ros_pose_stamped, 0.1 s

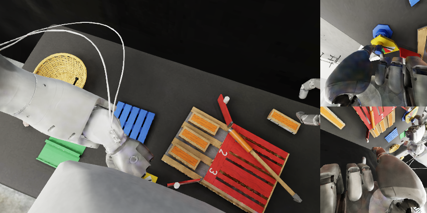R 517 -247 273, 1 35 -94, -100 0 -1, 36, tips -46 -74 196, -43 -119 194, -21 -78 98, -2 -81 93, 17 -87 81. L 238 88 81, -21 0 -98, -2 -100 0, 17, tips -42 86 192, -42 113 192, -19 78 100, 0 81 94, 19 84 83. Camera 197 -11 842, 34 12 -93, 34 -94 0
right_pose: {position: {x: 0.5165, y: -0.2471, z: 0.2727}, orientation: {x: -0.698, y: 0.694, z: 0.123, w: 0.128}}
right_gripper: {position: 0.0358}
right_thumb: {thumb_x: -0.0459, thumb_y: -0.0743, thumb_z: 0.1957}
right_index: {index_x: -0.0434, index_y: -0.1190, index_z: 0.1944}
right_middle: {middle_x: -0.0212, middle_y: -0.0784, middle_z: 0.0979}
right_ring: {ring_x: -0.0024, ring_y: -0.0812, ring_z: 0.0926}
right_little: {little_x: 0.0170, little_y: -0.0869, little_z: 0.0814}
left_pose: {position: {x: 0.2382, y: 0.0879, z: 0.0811}, orientation: {x: -0.995, y: 0.010, z: 0.104, w: 0.000}}
left_gripper: {position: 0.0173}
left_thumb: {thumb_x: -0.0419, thumb_y: 0.0864, thumb_z: 0.1922}
left_index: {index_x: -0.0416, index_y: 0.1126, index_z: 0.1920}
left_middle: {middle_x: -0.0188, middle_y: 0.0783, middle_z: 0.1003}
left_ring: {ring_x: -0.0003, ring_y: 0.0815, ring_z: 0.0939}
left_little: {little_x: 0.0193, little_y: 0.0841, little_z: 0.0827}

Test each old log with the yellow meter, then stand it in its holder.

right_pose: {position: {x: 0.5166, y: -0.2471, z: 0.2728}, orientation: {x: -0.698, y: 0.694, z: 0.123, w: 0.128}}
right_gripper: {position: 0.0378}
right_thumb: {thumb_x: -0.0458, thumb_y: -0.0746, thumb_z: 0.1956}
left_pose: {position: {x: 0.2391, y: 0.0877, z: 0.1220}, orientation: {x: -0.995, y: 0.010, z: 0.103, w: -0.001}}
left_gripper: {position: 0.0000}
